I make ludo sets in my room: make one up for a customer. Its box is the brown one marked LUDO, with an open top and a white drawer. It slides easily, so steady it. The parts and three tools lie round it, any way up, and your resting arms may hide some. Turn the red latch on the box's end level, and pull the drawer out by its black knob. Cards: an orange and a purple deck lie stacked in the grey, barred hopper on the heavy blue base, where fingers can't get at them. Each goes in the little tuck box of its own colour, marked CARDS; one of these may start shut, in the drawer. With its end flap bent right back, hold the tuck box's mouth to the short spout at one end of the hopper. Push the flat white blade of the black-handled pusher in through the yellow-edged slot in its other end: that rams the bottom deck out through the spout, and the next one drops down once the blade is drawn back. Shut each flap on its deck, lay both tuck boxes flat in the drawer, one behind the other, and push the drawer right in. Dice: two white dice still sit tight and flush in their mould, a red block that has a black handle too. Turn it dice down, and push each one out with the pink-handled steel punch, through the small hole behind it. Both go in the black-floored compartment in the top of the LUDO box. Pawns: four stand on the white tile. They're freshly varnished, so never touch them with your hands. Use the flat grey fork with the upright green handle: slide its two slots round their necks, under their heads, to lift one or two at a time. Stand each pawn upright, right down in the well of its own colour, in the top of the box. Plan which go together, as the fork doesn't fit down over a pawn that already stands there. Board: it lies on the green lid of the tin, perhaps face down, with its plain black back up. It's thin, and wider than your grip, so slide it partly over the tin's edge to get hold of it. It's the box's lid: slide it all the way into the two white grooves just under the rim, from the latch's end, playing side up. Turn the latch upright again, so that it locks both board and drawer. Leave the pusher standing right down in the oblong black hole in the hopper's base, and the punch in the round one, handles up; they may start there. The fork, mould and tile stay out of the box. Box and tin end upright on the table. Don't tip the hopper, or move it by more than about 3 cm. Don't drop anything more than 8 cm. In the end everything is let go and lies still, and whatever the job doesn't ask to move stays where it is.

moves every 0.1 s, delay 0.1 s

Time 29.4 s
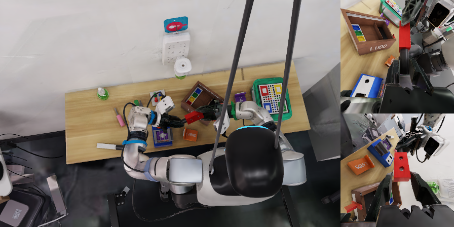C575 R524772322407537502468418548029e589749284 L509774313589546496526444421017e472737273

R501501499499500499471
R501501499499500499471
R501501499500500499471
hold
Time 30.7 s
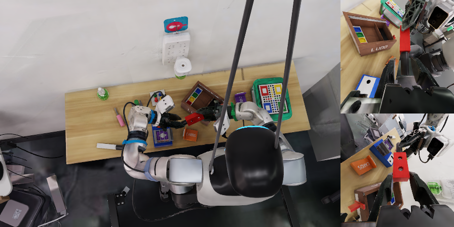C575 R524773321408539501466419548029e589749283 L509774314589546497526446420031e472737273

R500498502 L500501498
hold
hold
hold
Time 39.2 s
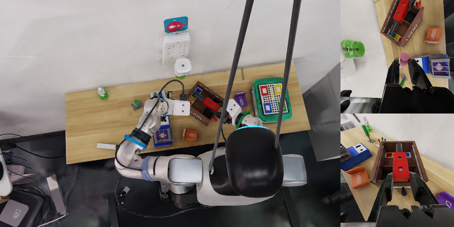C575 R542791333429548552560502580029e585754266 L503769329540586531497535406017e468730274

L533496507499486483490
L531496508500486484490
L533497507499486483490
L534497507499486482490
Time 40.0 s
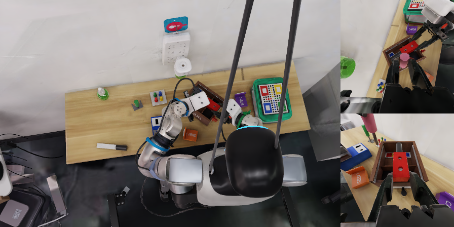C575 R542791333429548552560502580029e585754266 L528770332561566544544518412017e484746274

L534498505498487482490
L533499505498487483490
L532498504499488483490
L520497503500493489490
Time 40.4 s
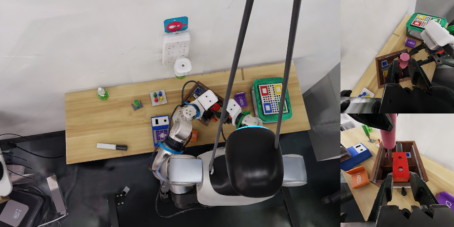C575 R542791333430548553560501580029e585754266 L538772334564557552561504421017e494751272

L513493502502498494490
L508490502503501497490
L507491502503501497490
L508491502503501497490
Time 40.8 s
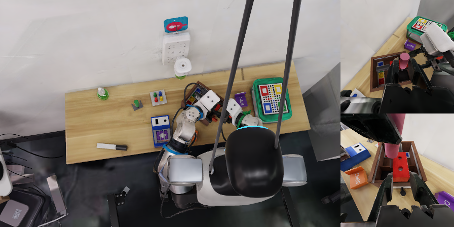C575 R542791333430548553561501579029e585754266 L539773334564556553563502423017e497752271

L508490502503501497490
L507491501503502497490
L507491501503502498490
L506493501503502498490
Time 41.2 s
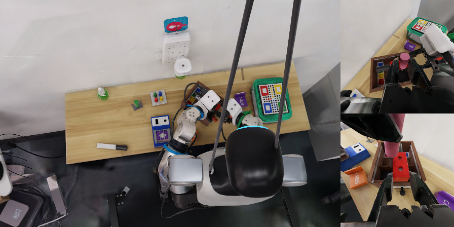C575 R543791333430548553561501579029e585754266 L540773334564555554564501423017e497752271

L505494501
L503496501
L501498501
hold
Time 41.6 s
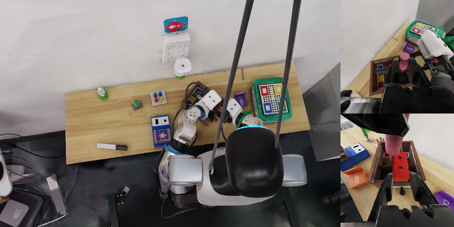C575 R543791333430548553561501579029e585754266 L543769335567550555561504421017e497752271

L495507498497498502490
L495509497496498502490
L495507498497499502490
L497504499
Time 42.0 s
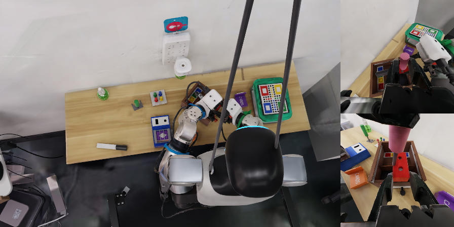C575 R543791333430548553561501579029e585754266 L542770334566552554562502422017e498752271

L498503499
L499502500
hold
hold
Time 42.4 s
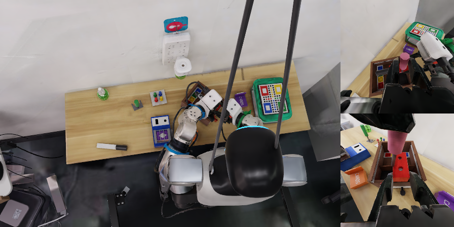C575 R543791333430548553561501579029e585754266 L542770334566552554562502422017e497752271

hold
L500497500501500499490
L501494500502500497490
L501494500503500496490
L501494501504500495490
L502495501504501495490
L502497501504501495490
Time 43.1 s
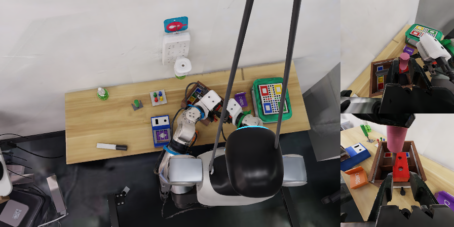C575 R543791333430548553561501579029e585754266 L542770334567549555563502422017e497752270

L503497501504501495490
L503497501504501495490
L502497502504501495490
L502497501504501495490
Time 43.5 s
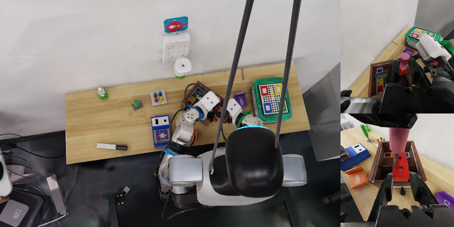C575 R543791333430548553561501579029e585754266 L542770334570543556562502421017e497753268

L503497501504501495490
L503497501503501495490
L502497501502500496490
L502497500501500497490
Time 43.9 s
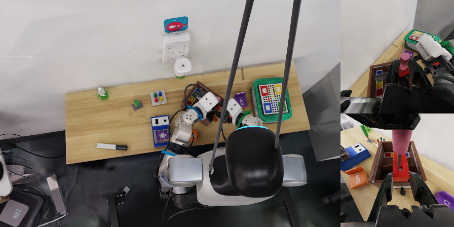C575 R543791333430548553561501579029e585754266 L542770335572539557561502421017e497753267

L502497500
L502497500
L501497500
L501498500
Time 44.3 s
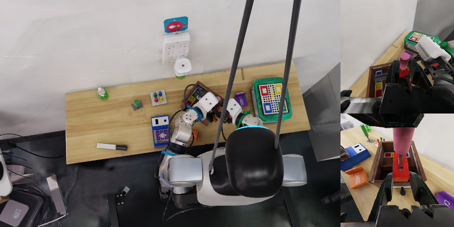C575 R543791333430548553561501579029e585754266 L543770335573538557561502421017e497753267

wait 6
L500502500
L500504499
L500507499
L500508499
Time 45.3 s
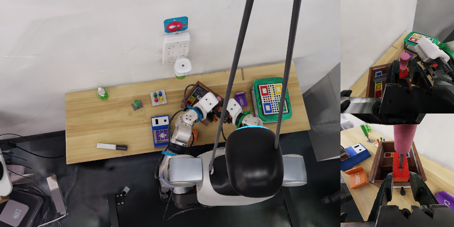C575 R543791333430548553561501579029e585754266 L543770334573537557561502421017e498753266

L501506500
L501504500
L501503500
L500502500
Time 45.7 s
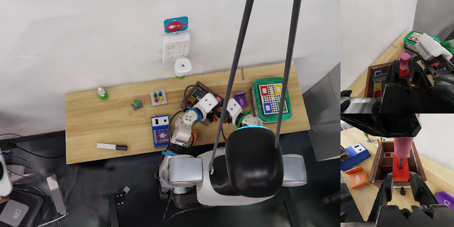C575 R543791333430548553561501579029e585754266 L543771334573537557561501421017e498753266

L500502500
L500502500
L500502500
hold
L500504500
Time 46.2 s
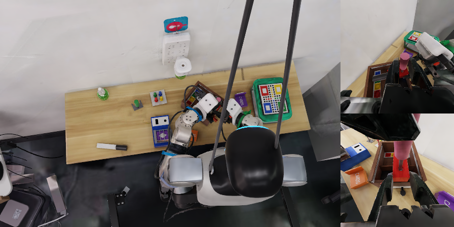C575 R543791333430548553561501579029e585754266 L543771334573537557561501421017e498753266

L500507500
L500509500
L499511500
L499509499
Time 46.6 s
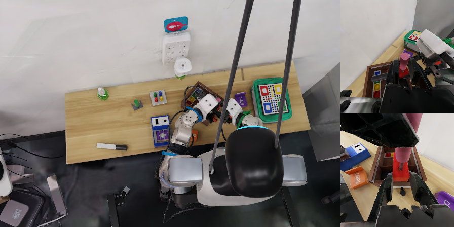C575 R543791333430548553561501579029e585754266 L543773334574537557561502421017e498753266

L499509499
L500507500
L500506500
L500504499
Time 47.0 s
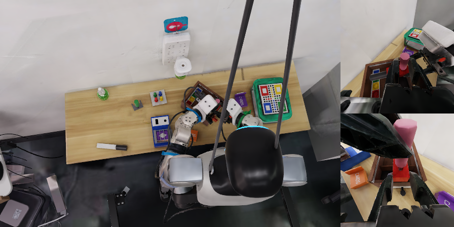C575 R543791333430548553561501579029e585754266 L543776334573537557561501421017e498753266

hold
hold
hold
L500491499
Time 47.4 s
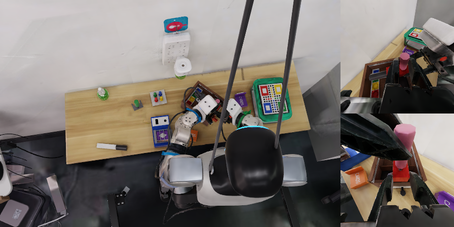C575 R543791333430548553561501579029e585754266 L543776334573537557561501421017e498753266

L501481499
L501474500
L501473501
R503497500 L506481508
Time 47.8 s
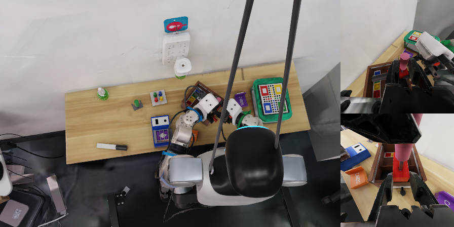C575 R543791333430548553561501579029e585754266 L543770334573537557561501421017e498753267

R506494500 L510489514
R505494501 L507498511
R510495504 L504507505
R513495506 L501510503
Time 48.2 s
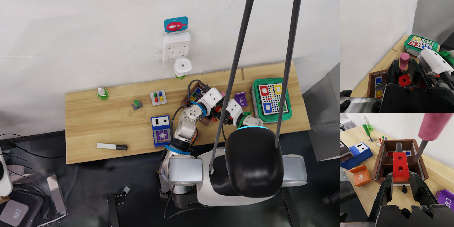C575 R543791331429549551560503580029e586753265 L546767338574537557561501421017e499753271

R513495506503502500490 L502507503
R514495507503502500490 L501502502
R513495507503502500490 L501499501
R514495508503502500490 L501498501
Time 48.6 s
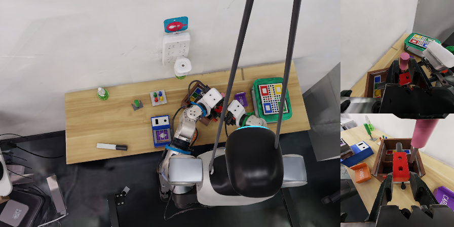C575 R546791331428549549558504581029e588753265 L546769338573538557561500421017e500753271

R513496508503503500490 L501498501
R512497508503503500490 L501498501
R512499507503503500490 L500498501
R511499507502503500490
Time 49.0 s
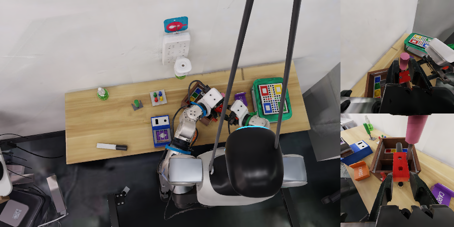C575 R548791331428548550558504581029e589753265 L546769338573538557561501421017e500753271

R510499507502503500490
R509499507502503499490
R508499507502503499490
R508499507501503499490
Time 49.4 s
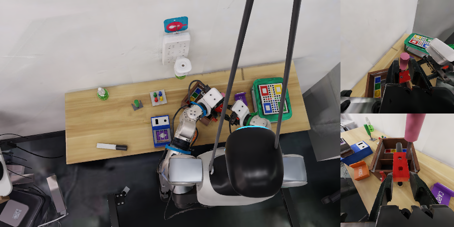C575 R548791331427547550558504581029e589753265 L546769338573537557561501421017e500753271

R508499507501503499490
R507499506501503499490
R504499504
R503499504
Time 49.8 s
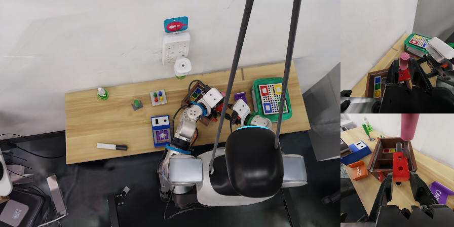C575 R550791331428547551559504580029e589753265 L547769338573537557561501421017e500753271

R503499503
R502499502
hold
hold
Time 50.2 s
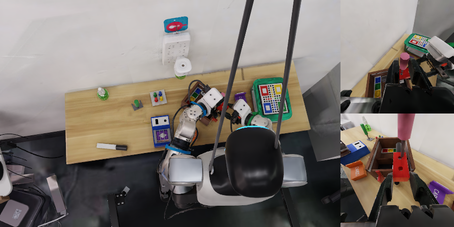C575 R550791332429548552560503580029e589753265 L546769338573537557561501421017e500753271

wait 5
L499502499
L497504498
L497506498
L498510498
L499508499
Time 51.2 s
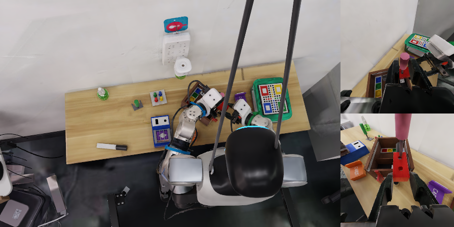C575 R551791332429548552561503579029e590753265 L546770338573536557561502421017e500753270

L500506499
L500503499
L500503498
L500503498
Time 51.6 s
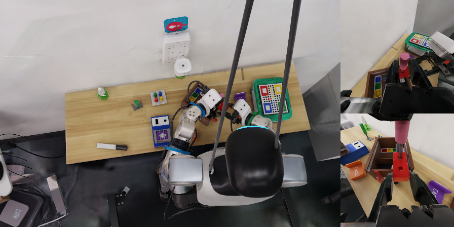C575 R551791332429548552561503579029e590753265 L546770338573537557561502421017e500753270

L500503498
L500502499
hold
L500505499
L500507499
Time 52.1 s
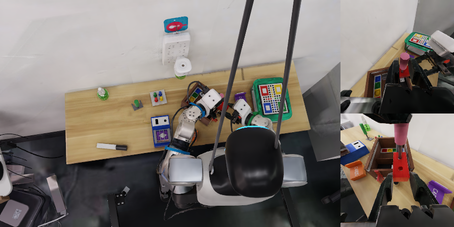C575 R551791332429548552561503579029e590753265 L546771338573537557561501421017e500753270

L500506500
L500508500
L499510499
L499508499
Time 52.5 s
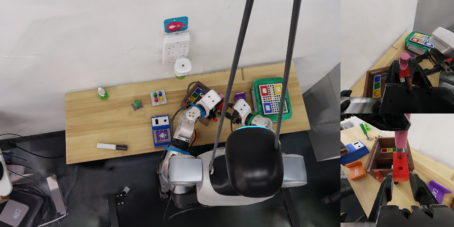C575 R551791332429548552561503579029e590753265 L546773338574536557561502421017e500753270

L500508499
L499510499
L499509499
L500505500
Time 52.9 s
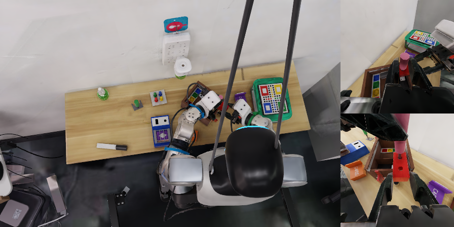C575 R551791332429548552561503580029e590753265 L545775338574537557560502420017e500753270

L500503500
hold
hold
hold
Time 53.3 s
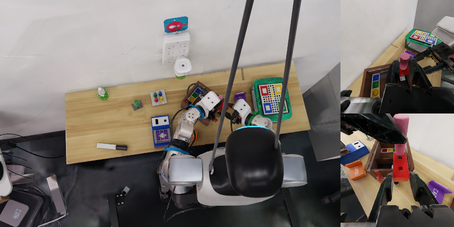C575 R551791332429548552561503580029e590753265 L545776338573537557561502421017e500753270

L500490500
L500479500
L500473499
L500475500
L495481499500499500490
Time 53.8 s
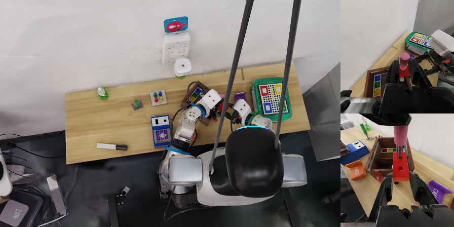C575 R551791332429548552561503579029e590753265 L546770338573538557561501421017e499753270

L489484498501498500490
R497489493504498500490 L468489492501494499490
R496478486507497500490 L450493487501491499490
R490479461517493499490 L435495484502488499490
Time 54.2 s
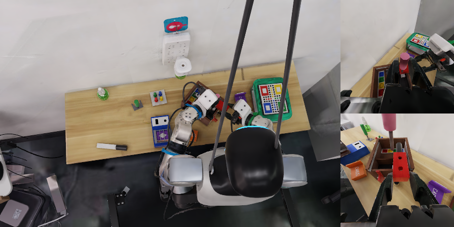C575 R551789331429547553560501580029e590752262 L539767335570539560565500424017e497752266

R484484442525490498490 L429493484504487498490
R490498434514493499490 L426501485504487498490
R499507437499498500490 L424508485504487499490
R504520457488503501490 L431513487503488500490
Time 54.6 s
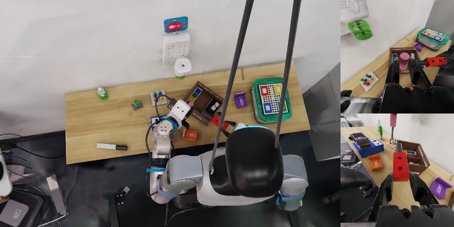C575 R549788311427541555555488582029e591749247 L514769328560538570576500435017e490749253

R503529472484505501490 L439515488503489500490
R495534491489504501490 L457516492503492500490
R488536499493502501490 L470520494502494500490
R489524499497500501490 L484513496501497500490
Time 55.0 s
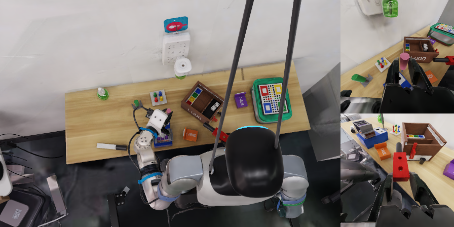C575 R550797304430548553559498580029e591747242 L496776325552537577583500444017e488747249

R494513494 L491505499
R497504492 L495499500
R498502494 L496498500
R497501494 L496498500
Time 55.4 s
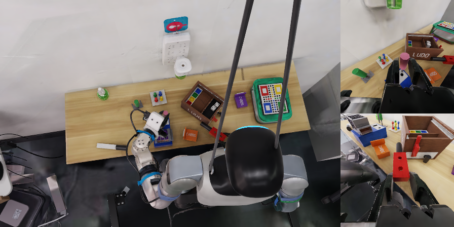C575 R549801305430548553560500580029e589749246 L494779324551536578584500445017e489747250

R497501495 L496498500
R498501496 L497498500
R499501498 L498499500
hold
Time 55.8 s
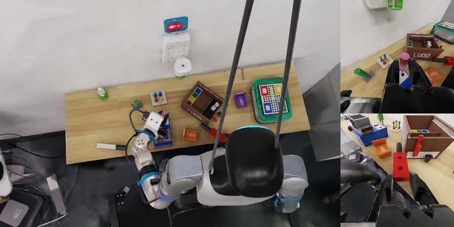C575 R548801304429548552560500580029e589749246 L494778324551536579584501446017e489747250

hold
hold
hold
R499504501 L500504498
R498508503 L501507497
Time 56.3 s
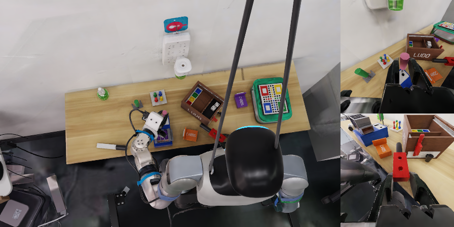C575 R548801304429548552559501580029e589749246 L493778324550536579584501446017e488747250

R497511503 L501510497
R497509504 L503510497
R498508502 L503509497
R499507502 L504505499
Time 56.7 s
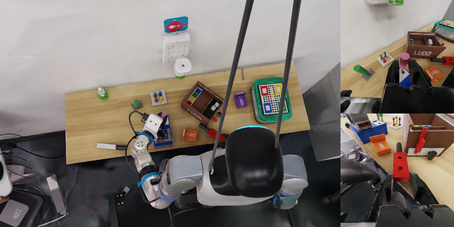C575 R548805305430549552560501580029e588750249 L493781323550536579584501446017e489748250

R498507502 L503503500
R499507501 L504502500
R499507501 L504502500
R499504500 L503502500
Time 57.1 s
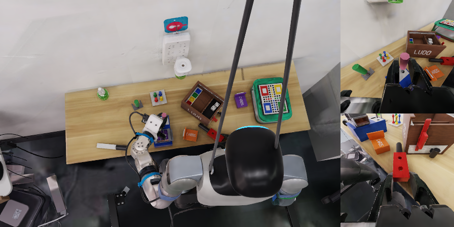C575 R547807305429548552559501580029e588751251 L493781323550536579584501446017e489748250

R500504500 L503502500
R501503499 L502501501
R501503499
R501503499
